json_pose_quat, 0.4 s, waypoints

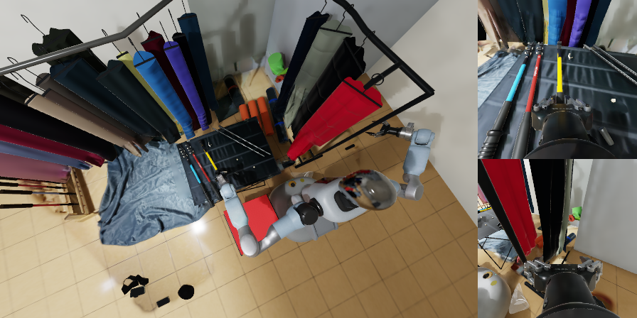R 294 -580 212, 71 39 -59, 48 -88 0, 104. L 487 576 52, 65 8 -76, 12 -99 0, 25. Camera 219 509 1412, 21 -9 -97, -42 -91 0
{"right": {"position": [0.294, -0.580, 0.212], "rotation": [0.110, -0.864, -0.223, -0.437], "gripper": 0.104}, "left": {"position": [0.487, 0.576, 0.052], "rotation": [0.020, -0.936, -0.057, -0.346], "gripper": 0.025}}

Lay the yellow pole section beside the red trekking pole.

{"left": {"position": [0.487, 0.580, 0.042], "rotation": [0.021, -0.935, -0.058, -0.348], "gripper": 0.000}}
